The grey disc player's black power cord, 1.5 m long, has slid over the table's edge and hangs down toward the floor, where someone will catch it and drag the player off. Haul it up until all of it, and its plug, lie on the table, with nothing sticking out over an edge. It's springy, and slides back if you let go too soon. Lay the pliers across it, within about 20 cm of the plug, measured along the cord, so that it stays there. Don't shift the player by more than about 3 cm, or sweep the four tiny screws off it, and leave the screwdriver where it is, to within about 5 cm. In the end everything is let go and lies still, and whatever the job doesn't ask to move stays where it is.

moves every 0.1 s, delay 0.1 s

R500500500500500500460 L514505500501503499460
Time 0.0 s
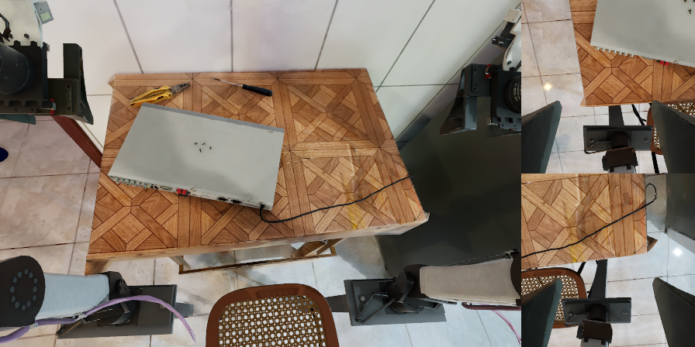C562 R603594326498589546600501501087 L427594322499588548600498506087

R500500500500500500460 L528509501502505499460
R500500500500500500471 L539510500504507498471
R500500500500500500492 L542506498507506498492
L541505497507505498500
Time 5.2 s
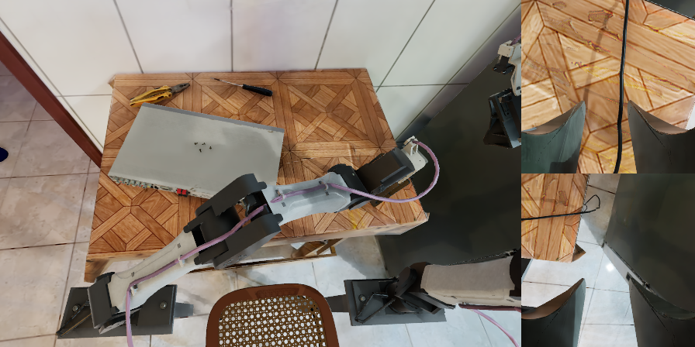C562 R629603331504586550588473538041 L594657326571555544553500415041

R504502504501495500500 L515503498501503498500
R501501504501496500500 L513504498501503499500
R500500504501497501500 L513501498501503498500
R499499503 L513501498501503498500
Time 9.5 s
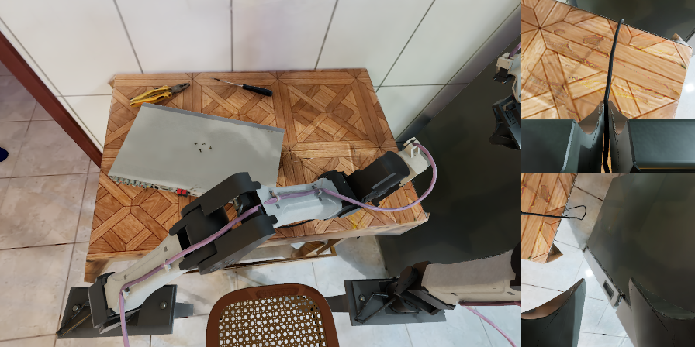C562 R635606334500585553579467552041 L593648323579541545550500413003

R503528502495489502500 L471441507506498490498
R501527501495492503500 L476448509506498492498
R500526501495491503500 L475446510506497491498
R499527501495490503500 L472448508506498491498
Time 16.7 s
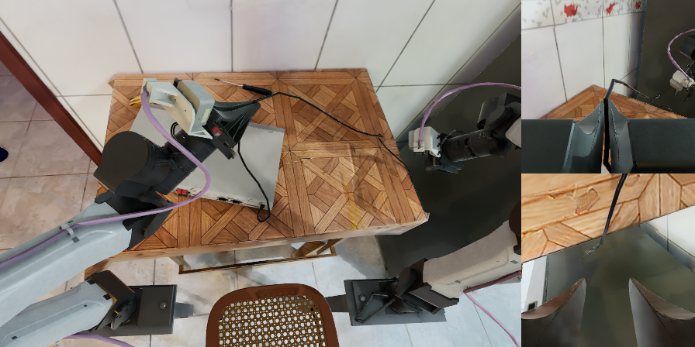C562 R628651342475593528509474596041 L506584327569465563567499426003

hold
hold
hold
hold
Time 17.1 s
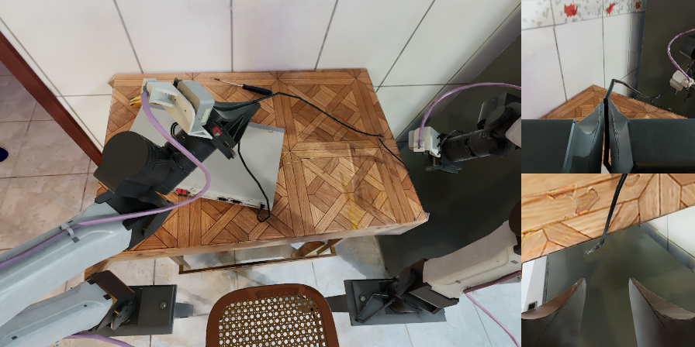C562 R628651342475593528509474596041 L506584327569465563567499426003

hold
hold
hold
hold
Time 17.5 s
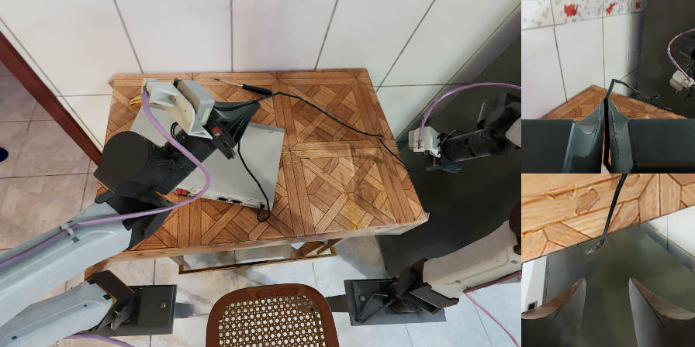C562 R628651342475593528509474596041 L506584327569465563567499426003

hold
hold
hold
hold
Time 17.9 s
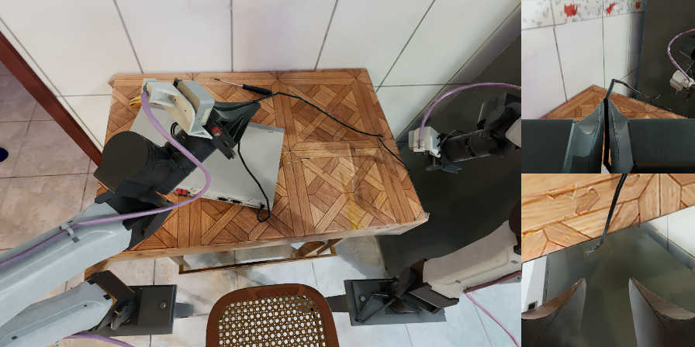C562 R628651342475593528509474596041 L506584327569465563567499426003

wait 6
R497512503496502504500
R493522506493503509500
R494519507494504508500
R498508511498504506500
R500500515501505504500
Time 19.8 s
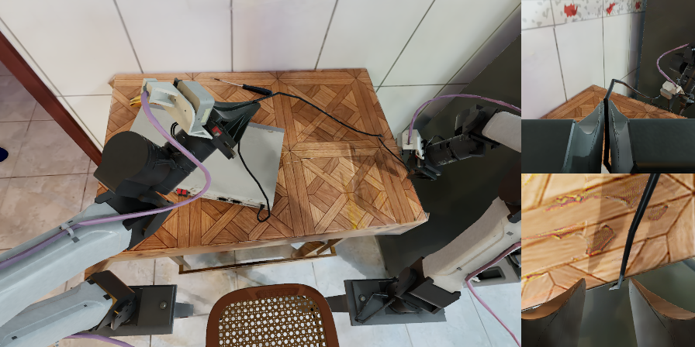C562 R623667342460590514517492598041 L506584327569465563567499426003

R502497512501503502500
R501499513501503502500
R501500512500503502500
R502498511501503502500
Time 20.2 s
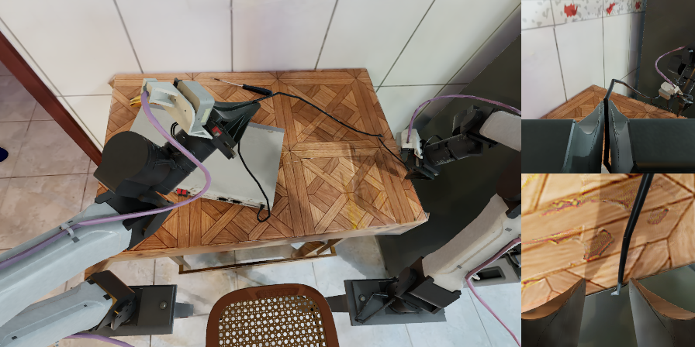C562 R623668343457590513519494598041 L506584327569465563567499426003

R502498510501502501500
R502498509
R502498509
R502498509
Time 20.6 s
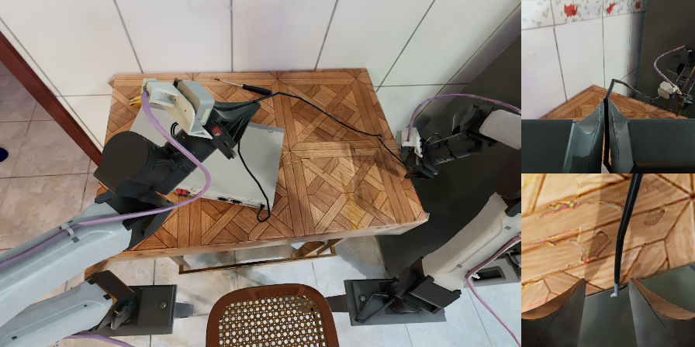C562 R622668344457589513519495598041 L506584327569465563567499426003

R502498509
R502498507
R502498504
R502498503
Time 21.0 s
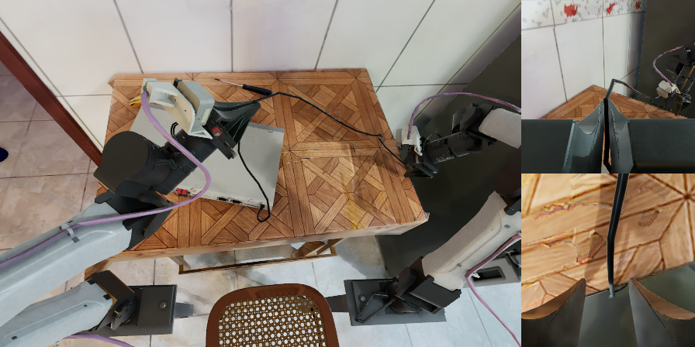C562 R622668345456589513520496598041 L506584327569465563567499426003

R502498502
R502498502
R501498502
R501498502
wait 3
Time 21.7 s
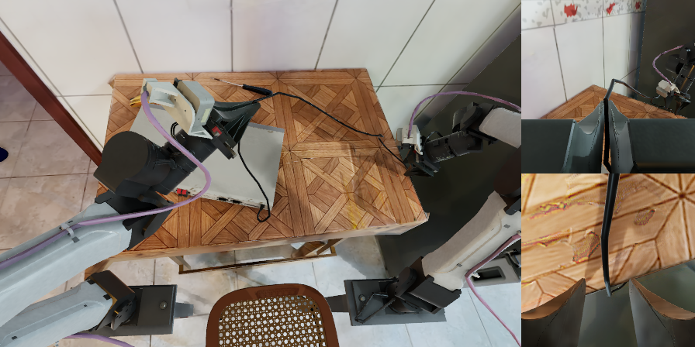C562 R623668345456589514521495598041 L506584327569465563567499426003

hold
R499499501505502505483
R499498502510504511483
R496498499513505516491
R494499493514505519500
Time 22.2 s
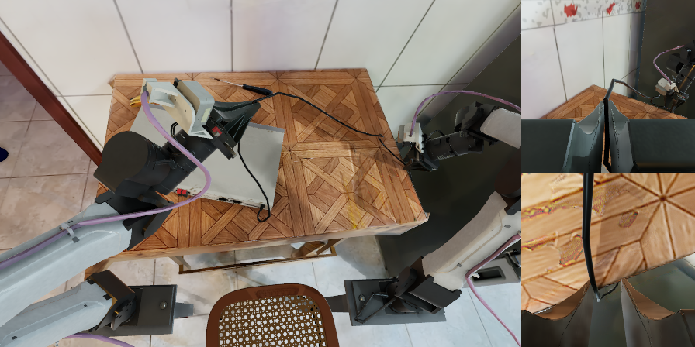C562 R623668348453585521523489597025 L506584327569465563567499426003

R492497493515504519500
R490498493516503519500
R489498493516503519500
R488499493516503520500
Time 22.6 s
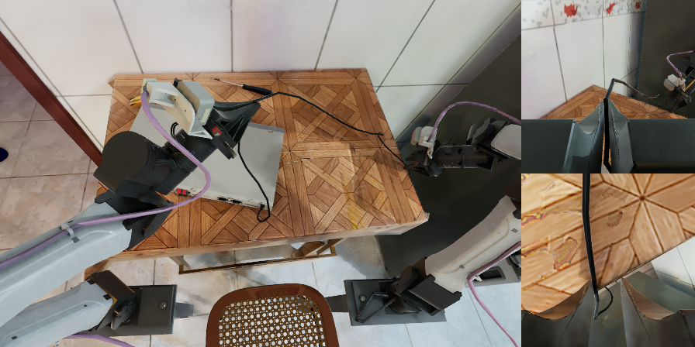C562 R623667349441571539534478591025 L506584327569465563567499426003

R488500492510501514500
R489501491505500509500
R492502492502499506500
R494503492500500504500
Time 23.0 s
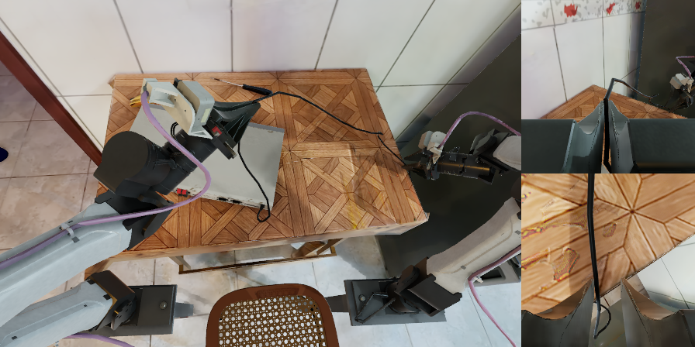C562 R622666350434559548538472588025 L506584327569465563567499426003

R496504491
R496505491
R497504492
R498502495
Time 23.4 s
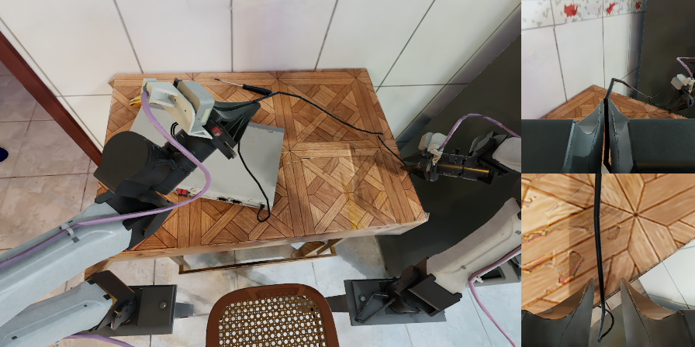C562 R621666349433557548539472588025 L506584327569465563567499426003

R499502497
R500502498
R500502498
R500502498
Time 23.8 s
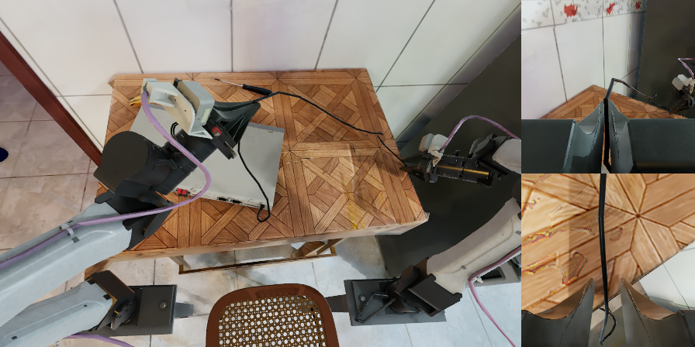C562 R620666348432555548539472588025 L506584327569465563567499426003

R500502498
R500502498
R501501498
R501501498
R501502499
R501501499
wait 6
R501501499500500499476
R501501499500500499476
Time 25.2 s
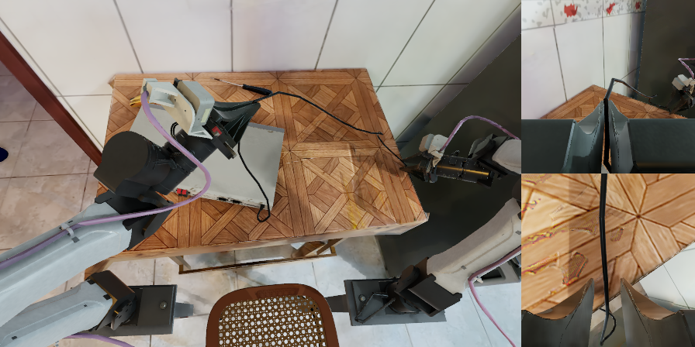C562 R620667348432556548539473588017 L506584327569465563567499426003

R501499501501500499491
R500498502
R500498501
hold
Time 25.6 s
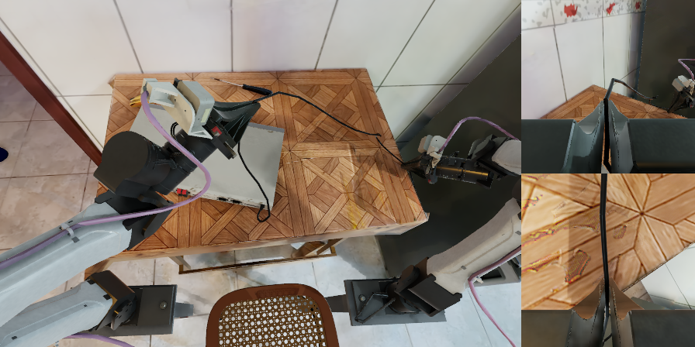C562 R620667347433557548539472588003 L506584327569465563567499426003

hold
hold
R499483501497500493498
R499467501493500486498
R501452503491500480498
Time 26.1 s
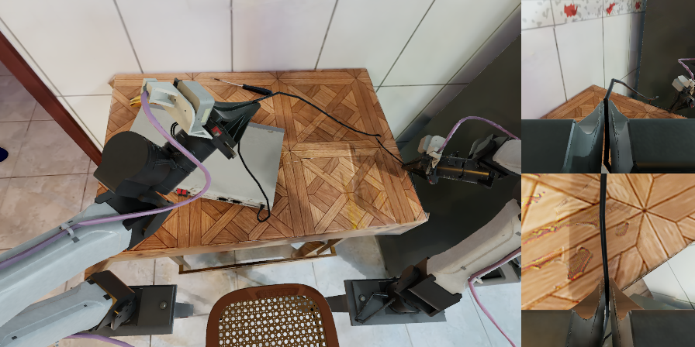C562 R620666346435561545538474589003 L506584327569465563567499426003

R502443509492500478498
R506441514494500476498
R506442513494501475498
R505442512493501475498
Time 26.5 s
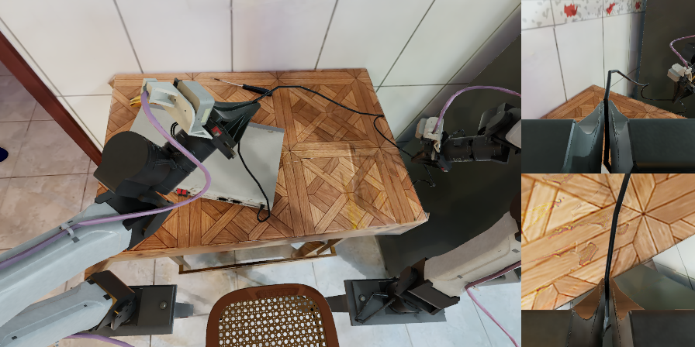C562 R619651344449579533530480593003 L506584327569465563567499426003

R505441511493502475498
R505439512497503476498
R504438512500503477498
R501432511510506484498
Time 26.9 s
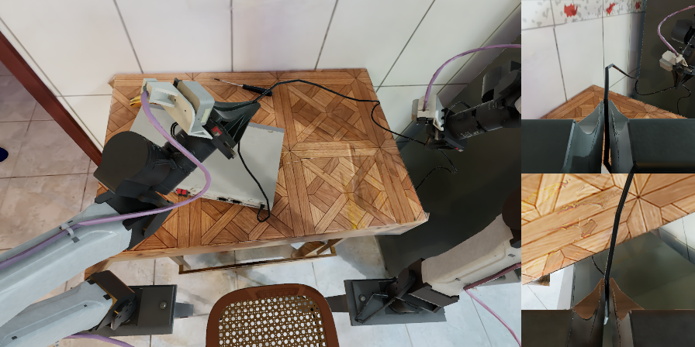C562 R619635345470593521523486596003 L506584327569465563567499426003

R498427512520509491498
R493423509526511496498
R488420510528510498498
R484421509528509500498
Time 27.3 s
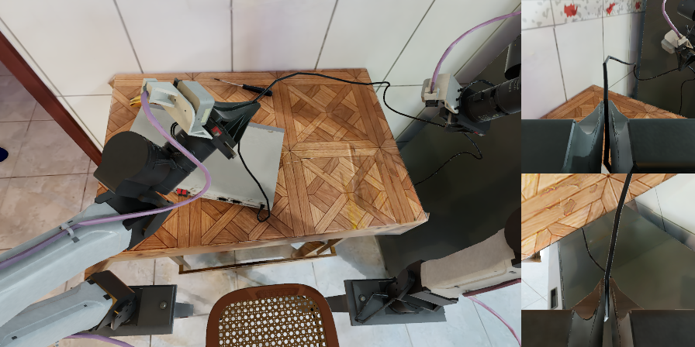C562 R619617345485592537528468591003 L506584327569465563567499426003

R483422508528509501498
R482423507528509502498
R481422505528509502498
R481421504528509502498
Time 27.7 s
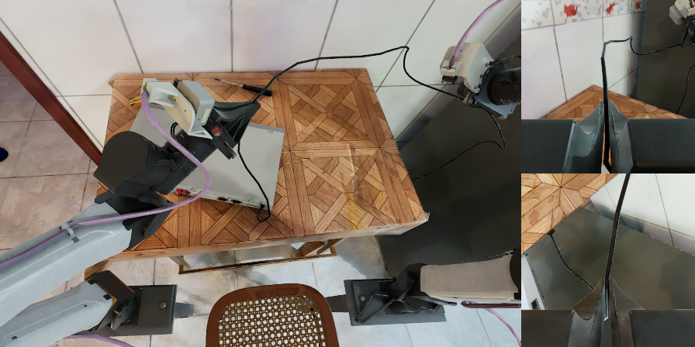C562 R615596347492579561535444576003 L506584327569465563567499426003

R482421503527509502498
R482423502527509502498
R481424502528509502498
R479429502527509502498
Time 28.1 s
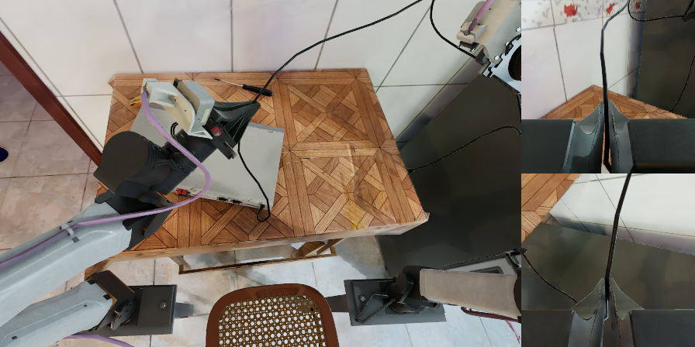C562 R609575349499559581539426555003 L506584327569465563567499426003

R478432501527510502498
R477437502527511502498
R478440502527512502498
R477448501524511503498
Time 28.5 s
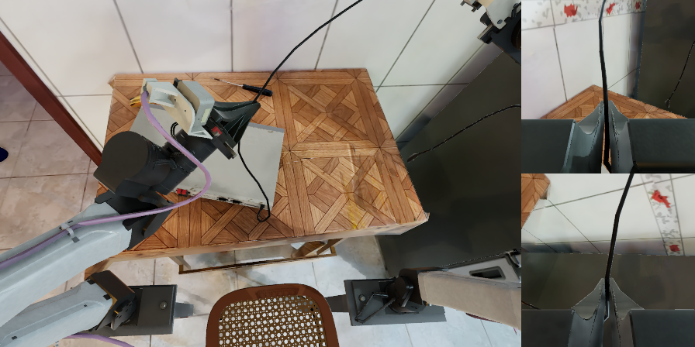C562 R600557353505534594541414529003 L506584327569465563567499426003

R477457502521510505498
R483471502513507508498
R489484502506504509498
R491488504503501509498
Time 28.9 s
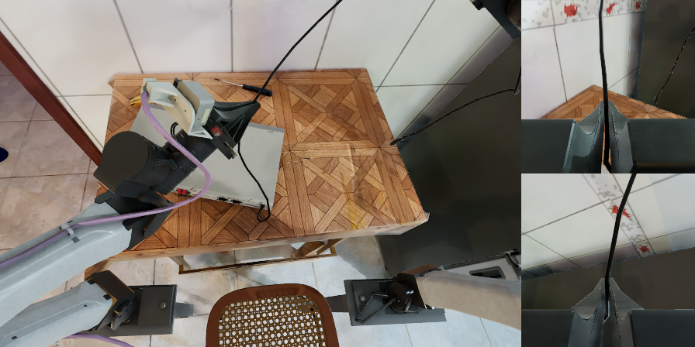C562 R592546354511515598545411509003 L506584327569465563567499426003

R488483503504498509498
R487480502506497509498
R486479502506496509498
R486481503505496509498
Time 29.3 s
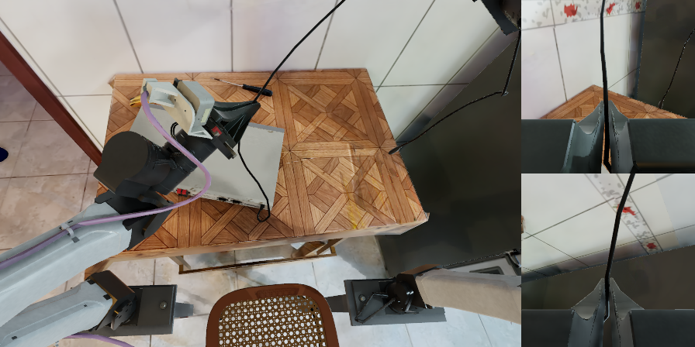C562 R591545355512516598550414508003 L506584327569465563567499426003

R486482503504495508498
R488485502504495507498
R489486501504496505498
R490486501504496504498
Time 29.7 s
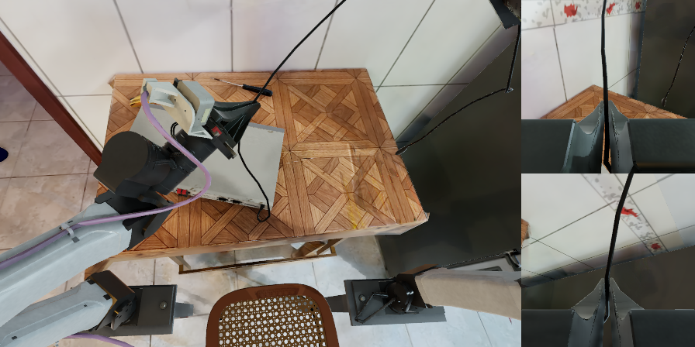C562 R590544356511516598554416508003 L506584327569465563567499426003

R490486501504496503498
R490486501504496503498
R492489500503496503498
R495493501502497502498
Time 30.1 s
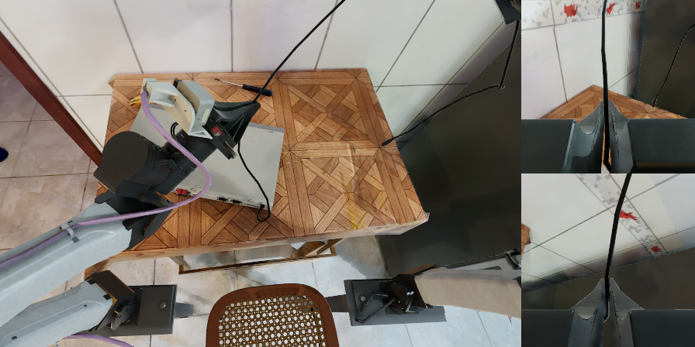C562 R588542356509514599556417507003 L506584327569465563567499426003

R496497501
R498500501
hold
hold
